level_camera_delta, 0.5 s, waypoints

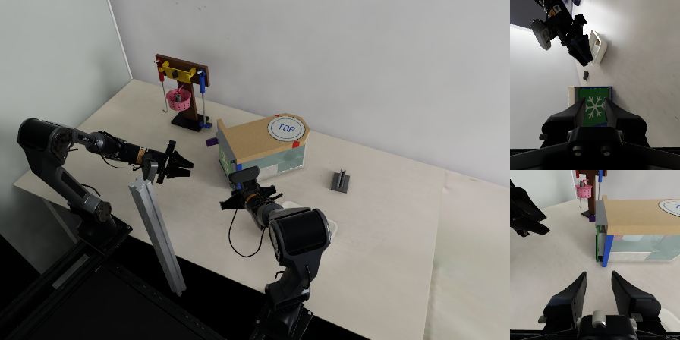R -40 863 677, -31 56 77, 93 0 37, 40. L -204 834 736, 92 39 -1, -38 91 -14, 29. Camera 993, 0 75 66, 100 0 0

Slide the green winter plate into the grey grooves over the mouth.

done
